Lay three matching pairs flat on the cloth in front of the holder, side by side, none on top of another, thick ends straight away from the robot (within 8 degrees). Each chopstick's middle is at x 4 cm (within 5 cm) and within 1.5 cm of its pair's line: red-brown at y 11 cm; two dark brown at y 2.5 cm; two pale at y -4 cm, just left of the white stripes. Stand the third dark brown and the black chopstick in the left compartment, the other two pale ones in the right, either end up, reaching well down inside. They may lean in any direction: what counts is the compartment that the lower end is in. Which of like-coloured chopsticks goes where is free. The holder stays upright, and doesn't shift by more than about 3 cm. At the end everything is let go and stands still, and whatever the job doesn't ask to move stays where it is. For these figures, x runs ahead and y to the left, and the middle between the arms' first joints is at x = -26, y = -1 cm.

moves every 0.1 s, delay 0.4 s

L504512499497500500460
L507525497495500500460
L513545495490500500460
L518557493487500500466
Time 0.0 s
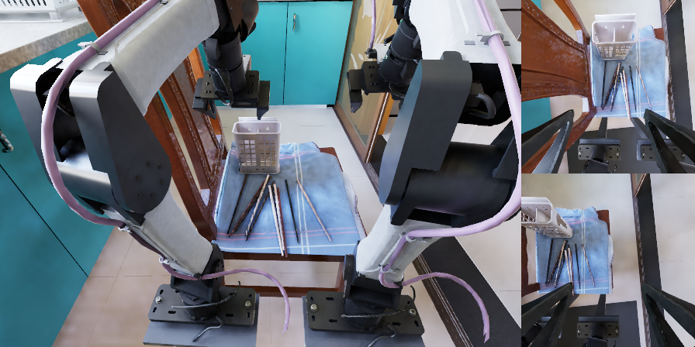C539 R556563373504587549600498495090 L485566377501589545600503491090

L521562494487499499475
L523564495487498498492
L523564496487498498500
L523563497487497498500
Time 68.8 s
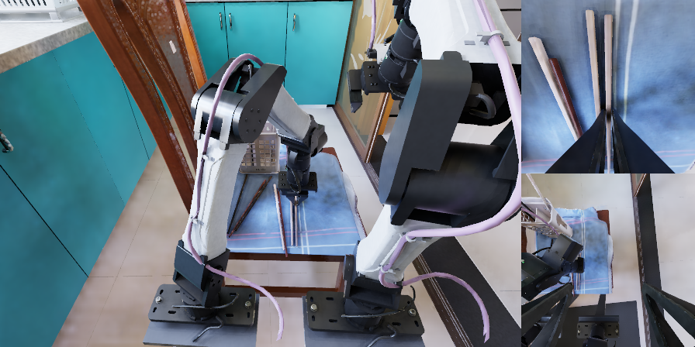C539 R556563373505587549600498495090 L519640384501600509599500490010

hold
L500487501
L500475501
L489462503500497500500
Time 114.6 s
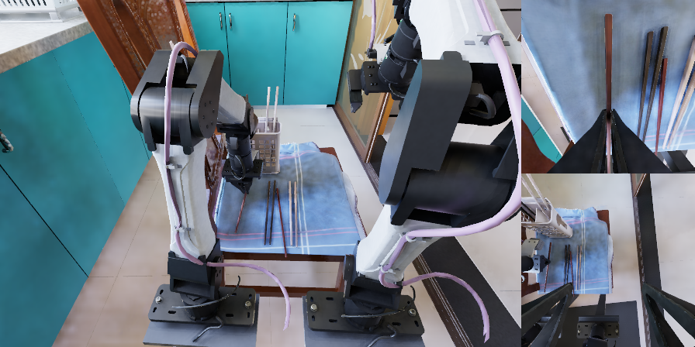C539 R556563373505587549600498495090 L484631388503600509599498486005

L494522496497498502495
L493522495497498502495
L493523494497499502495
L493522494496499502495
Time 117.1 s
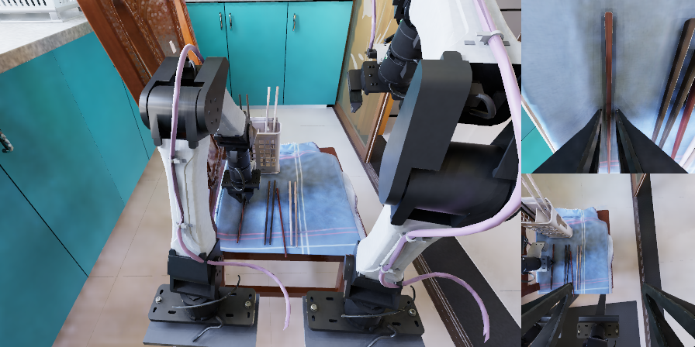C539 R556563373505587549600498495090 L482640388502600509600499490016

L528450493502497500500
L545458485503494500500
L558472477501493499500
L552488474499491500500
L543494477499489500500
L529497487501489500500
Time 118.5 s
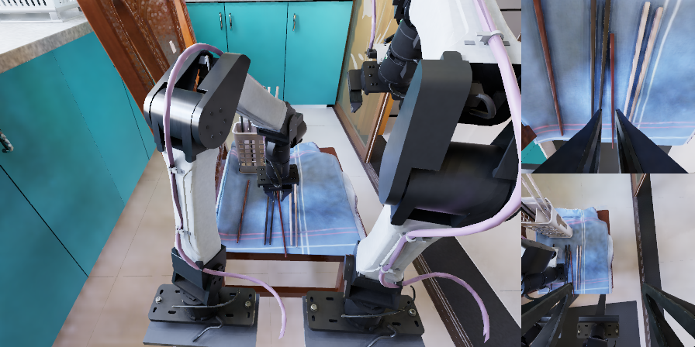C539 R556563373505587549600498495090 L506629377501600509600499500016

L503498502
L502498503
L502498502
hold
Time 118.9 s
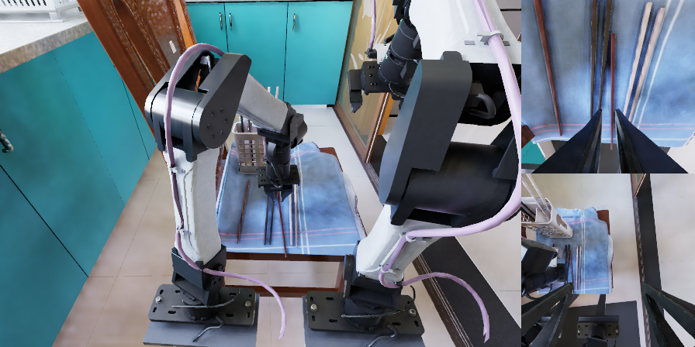C539 R556563373505587549600498495090 L506629377500600509600500502016

hold
hold
hold
L501514500
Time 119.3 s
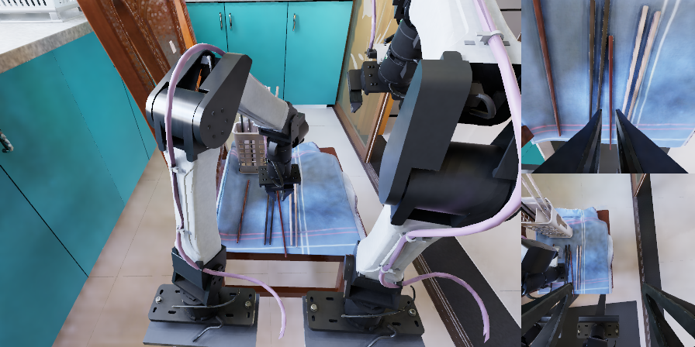C539 R556563373505587549600498495090 L507629378500600510600500502016

L503529500
L502534498
L500531497
L500519498
L500512501
L499508500
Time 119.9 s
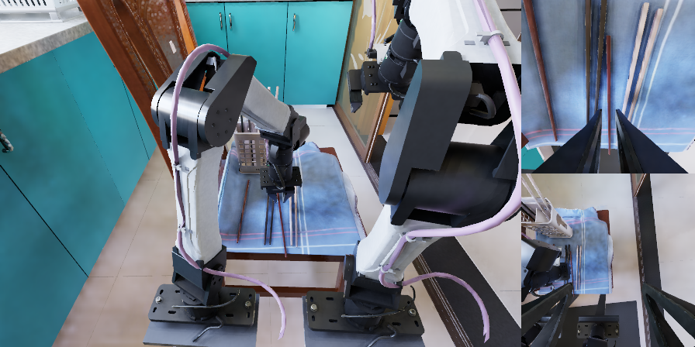C539 R556563373505587549600498495090 L508633378500600509600500501016

L498507497
L497506495
L496506494
L495506493
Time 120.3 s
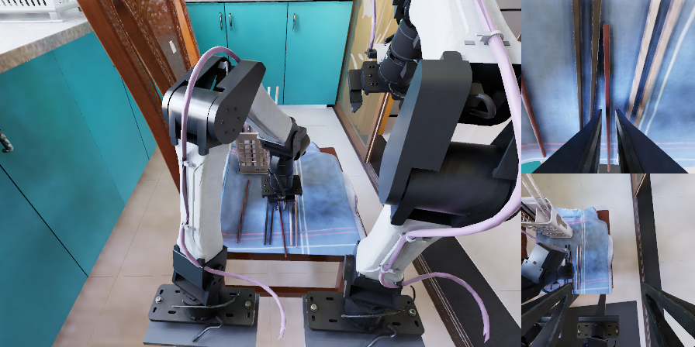C539 R556563373505587549600498495090 L508639378500600510600499501016

L495506493
L496504495
L498502498
hold
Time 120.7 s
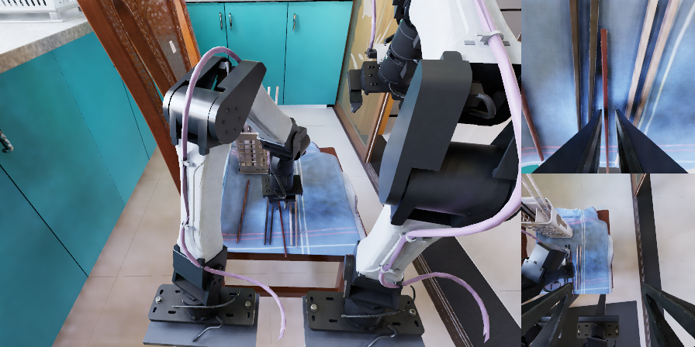C539 R556563373505587549600498495090 L509639379501599511600499501016

hold
L499500499
hold
L500499500500499500483
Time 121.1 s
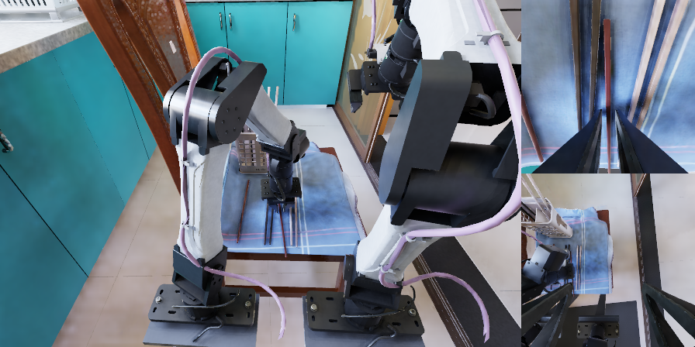C539 R556563373505587549600498495090 L508640378500600510600500502016

L500499500500499500483
L500499500500499500495
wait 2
L500492500
L500484500
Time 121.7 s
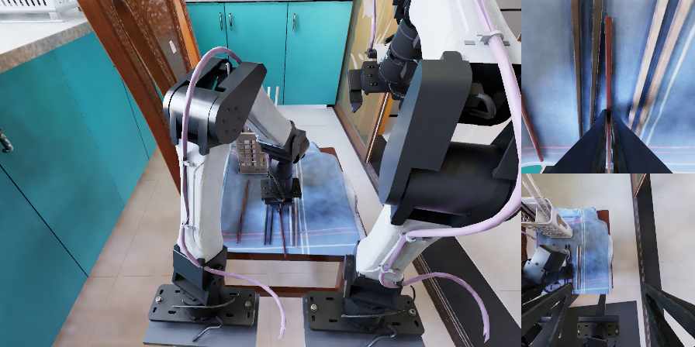C539 R556563373505587549600498495090 L508640377500600510600500502005

L500468500
L501453502
L503457504503500498496
L502469503502500498496
L499485498
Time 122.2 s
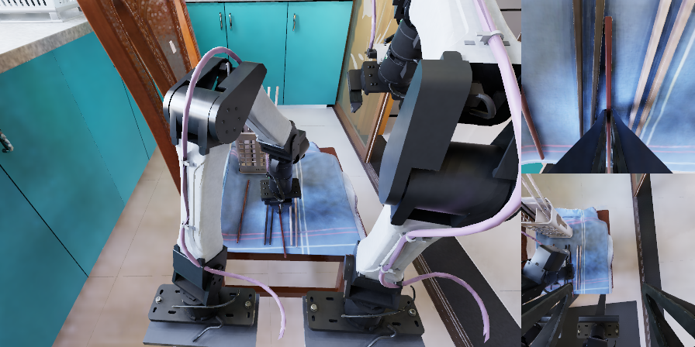C539 R556563373505587549600498495090 L507640377499600508600501502005

L499491498
L501491501
L502491503
L503491504
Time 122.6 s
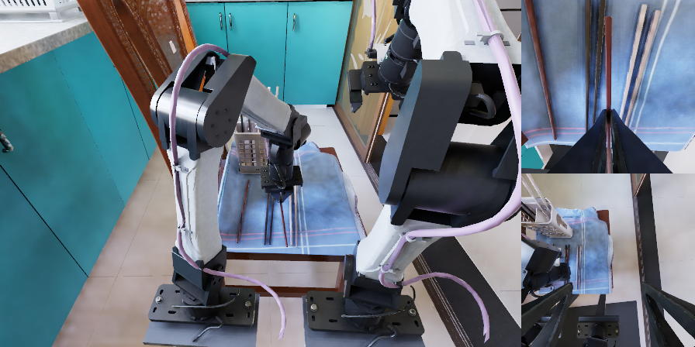C539 R556563373505587549600498495090 L508631378500600509600500502005

L503492503
L502494502
L501497501
hold
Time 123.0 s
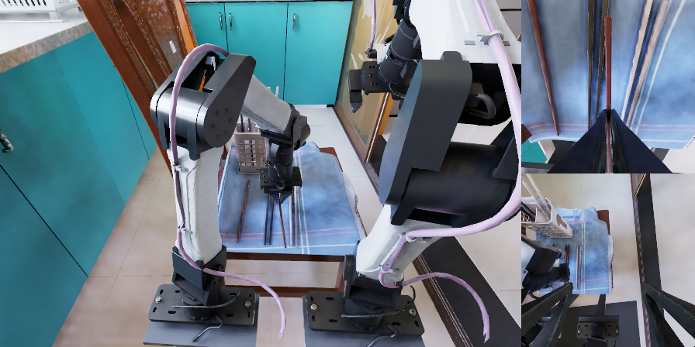C539 R556563373505587549600498495090 L507630377499600508600501502005

hold
hold
L490500504500502500496
L479499509500503500496
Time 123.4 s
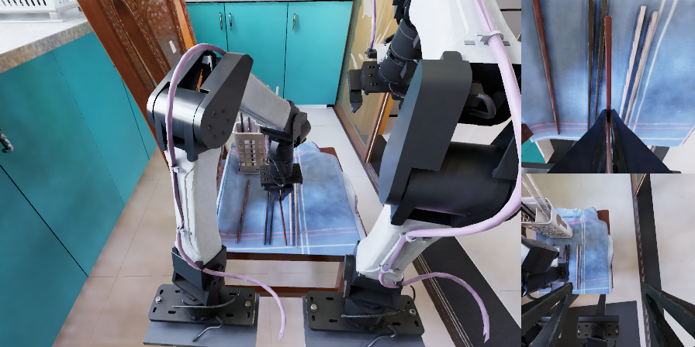C539 R556563373505587549600498495090 L508629377500600509600500502005

L466499513500505500496
L458499515500506500496
L460501512500508500496
L461505510499509501496
L461507510499510501496
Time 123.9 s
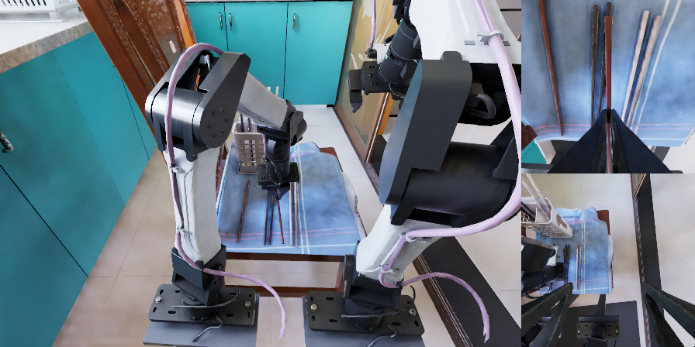C539 R556563373505587549600498495090 L504628379500600510600499502005

L462508510499510500496
L468515508499509500496
L477521506499508500496
L485526503498508500496
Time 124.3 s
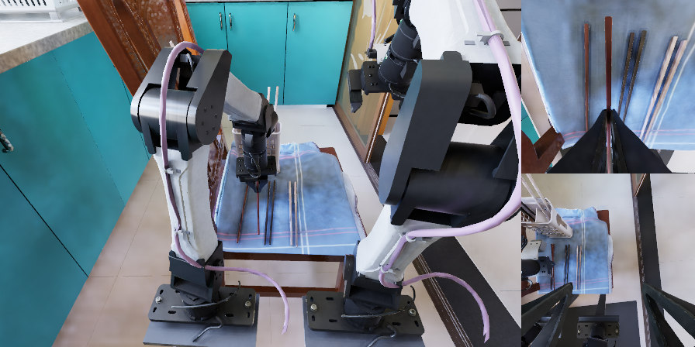C539 R556563373505587549600498495090 L491627385500599510600500500005

L491526500497506500496
L495526499497504500496
L498525498498503500496
L498525497498502500496
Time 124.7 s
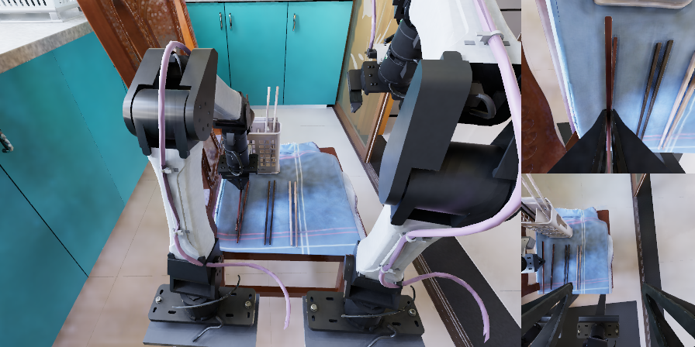C539 R556563373505587549600498495090 L480628389500599512600500495005

L498525496497501500496
L498521496
L498521497
L498521496
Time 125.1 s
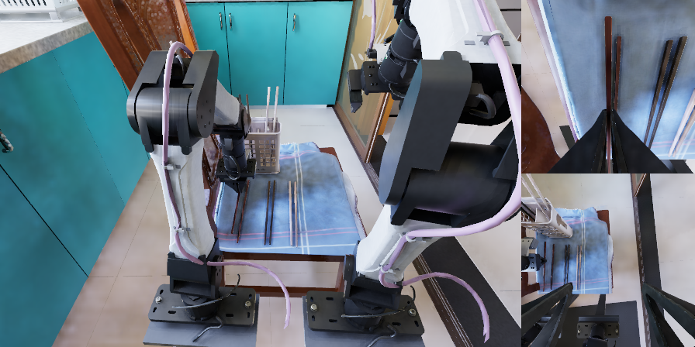C539 R556563373505587549600498495090 L479632390500599512600501492005

L498523495497501500496
L498521494497501500496
L498517494497501500496
L498515495
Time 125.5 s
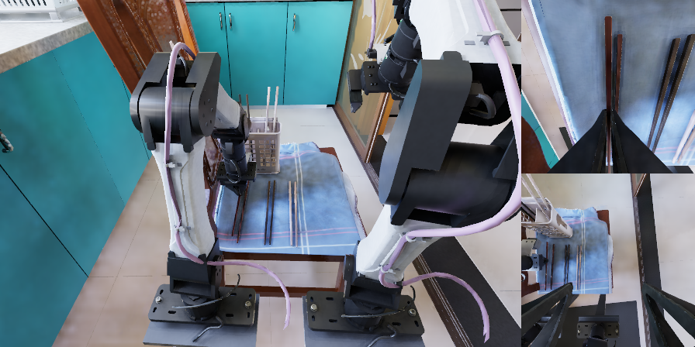C539 R556563373505587549600498495090 L479634390500599512600501491005

L498514495497500500496
L498514494497500500496
L498514494497500500496
L498512494497500500496
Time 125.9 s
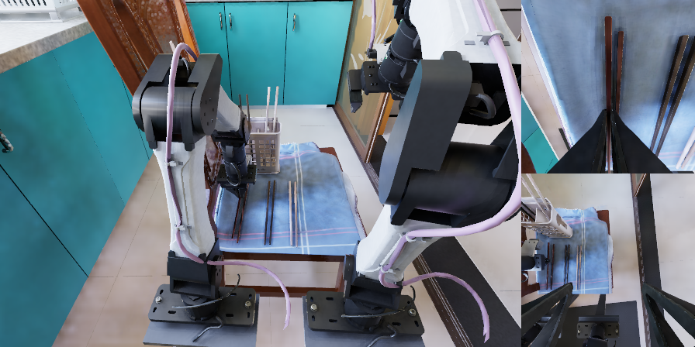C539 R556563373505587549600498495090 L479636390500599512600501491005

L498507497
L499502500
hold
hold
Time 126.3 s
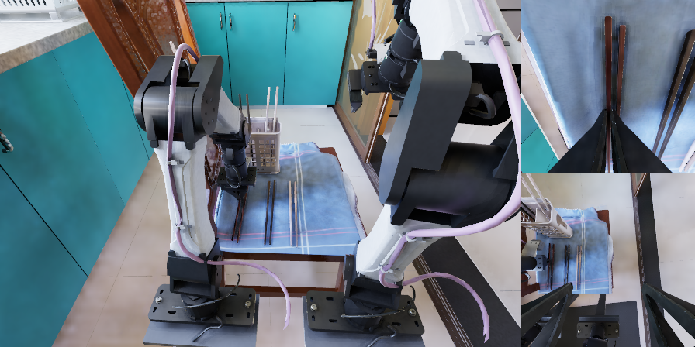C539 R556563373505587549600498495090 L479639389500599510600501491005

hold
hold
L500500499499500500514
L500500499499500500506
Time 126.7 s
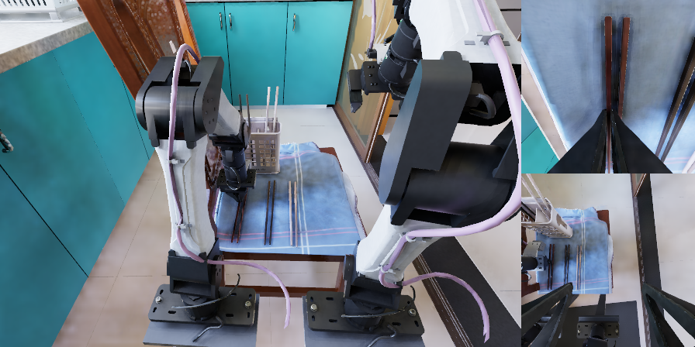C539 R556563373505587549600498495090 L479640389501600510600500491005

hold
hold
hold
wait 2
L500488501
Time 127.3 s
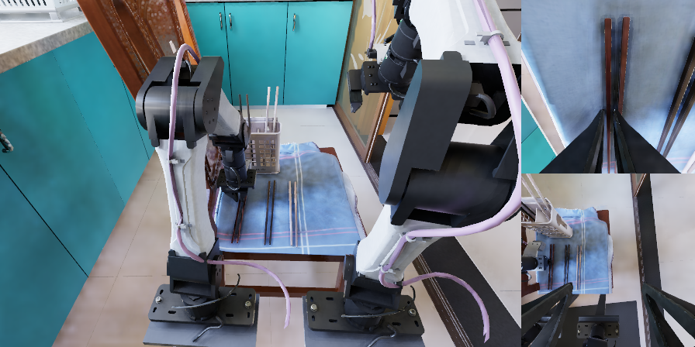C539 R556563373505587549600498495090 L479640389501600510600500491011

L500476501
L505457496
L510441491503500499500
L520437478504500499505
L528442466504500499505
L529457460
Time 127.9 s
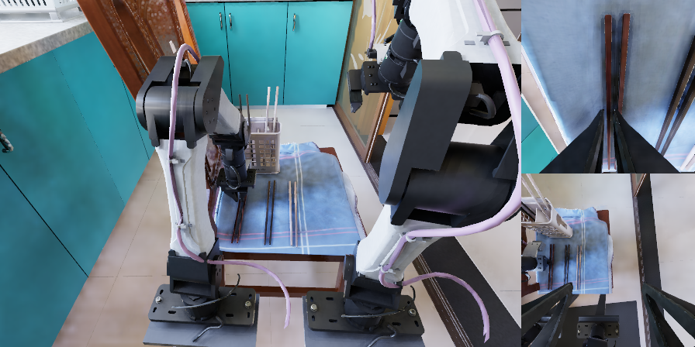C539 R556563373505587549600498495090 L478638388500600507600500491011

L524468461500497501500
L515479467499496501500
L511485472499495501500
L504490482500496502500
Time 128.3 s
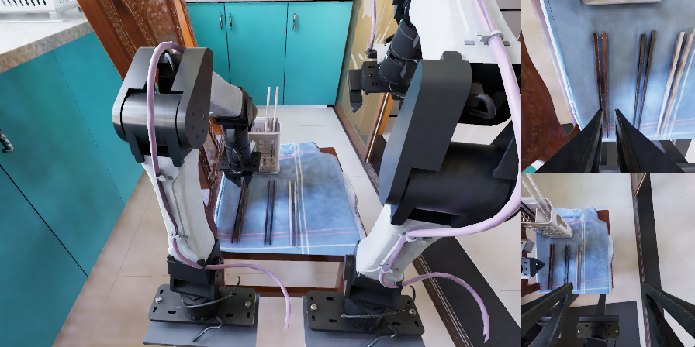C539 R556563373505587549600498495090 L485621384502599513599499488015

L500493489501496502500
L497495494502497502500
L497495496502497502500
L498495496502498502500
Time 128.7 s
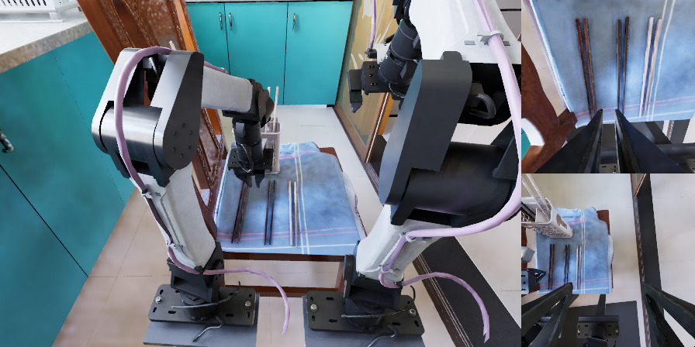C539 R556563373505587549600498495090 L492614375504599512599498488015

L498495497503498501500
L498495498
L498497499
hold
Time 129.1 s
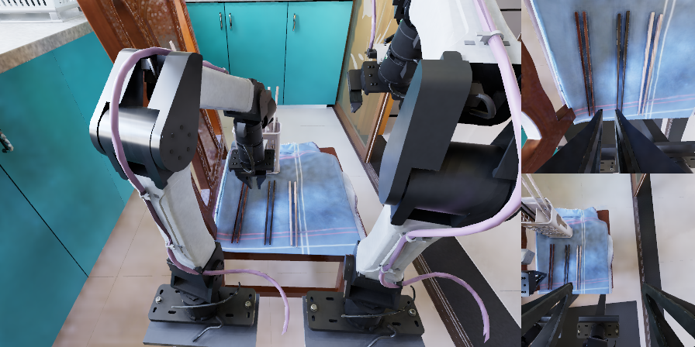C539 R556563373505587549600498495090 L492614374503599511599498490015

hold
hold
hold
hold
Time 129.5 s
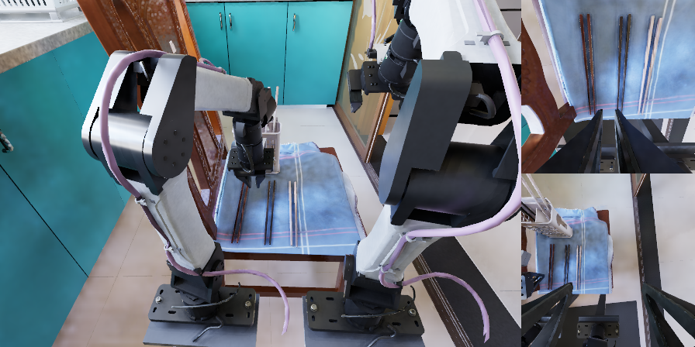C539 R556563373505587549600498495090 L491612373502599513600499491015

hold
hold
hold
hold
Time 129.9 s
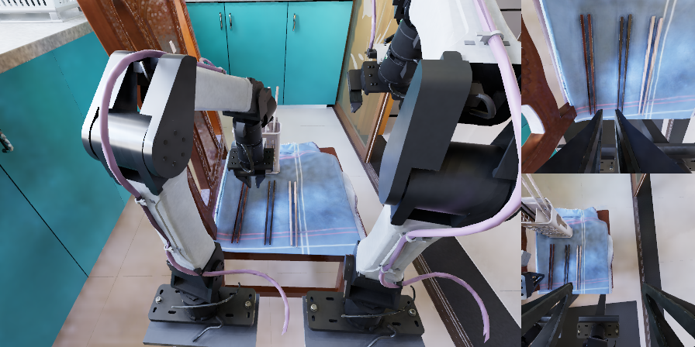C539 R556563373505587549600498495090 L491612373502599514600499491015

hold
hold
hold
hold
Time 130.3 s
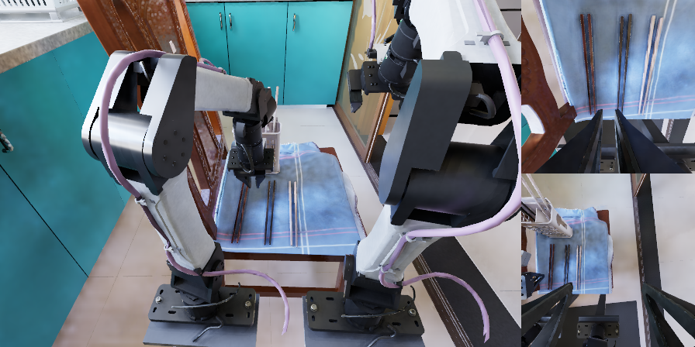C539 R556563373505587549600498495090 L491612373502599514600499491015

hold
hold
hold
hold
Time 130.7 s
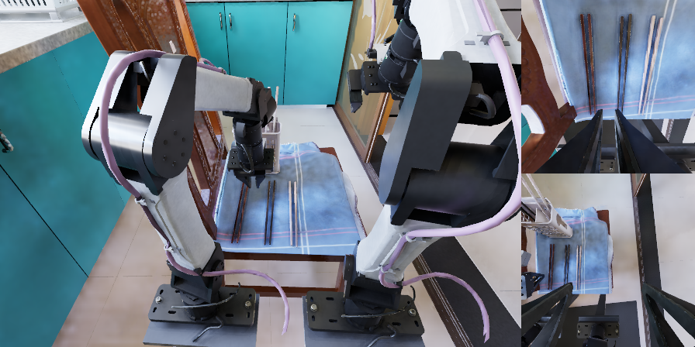C539 R556563373505587549600498495090 L491612373502599513600499491015

done
